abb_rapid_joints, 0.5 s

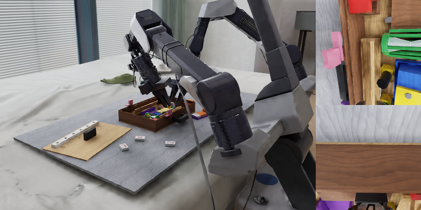R joints 30 123 -69 -5 18 120, 340 -39 58, 3 61 -79, -100 4 0, 25. L joints -34 140 -130 70 -12 -121, 319 52 82, -41 -24 -88, 91 -4 -41, 12. Camera -256 941 436, 54 -78 -32, -82 -57 0
T_ROB_R: MoveAbsJ [30.2,122.9,-69.0,-5.0,17.9,120.4], vmax, fine, tool0;
T_ROB_R: g_MoveTo 24.7;
T_ROB_L: MoveAbsJ [-33.8,140.0,-130.0,70.4,-11.8,-121.2], vmax, fine, tool0;
T_ROB_L: g_MoveTo 11.9;

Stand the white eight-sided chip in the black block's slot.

T_ROB_R: MoveAbsJ [30.2,123.1,-69.0,-5.0,17.9,120.4], vmax, fine, tool0;
T_ROB_R: g_MoveTo 39.7;
T_ROB_L: MoveAbsJ [-33.7,139.5,-129.4,70.1,-12.0,-121.0], vmax, fine, tool0;
T_ROB_L: g_MoveTo 11.3;
